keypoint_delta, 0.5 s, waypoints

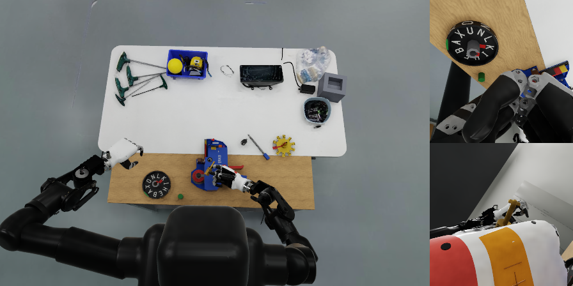R -19 1132 231, -81 -53 27, -30 76 58, 20, tips -40 129 183, -44 173 202, -46 125 145, -65 132 133, -87 137 128. L -299 1107 275, 45 88 -12, 46 -11 88, 24, tips 36 107 196, 39 167 208, 41 119 149, 61 124 139, 84 127 136. Camera 1306, 0 96 29, 100 0 0

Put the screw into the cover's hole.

R486494486525502557535473530t500500500i500500500l500500500 L551510495546462505548471492t500500500i500500500m500500500
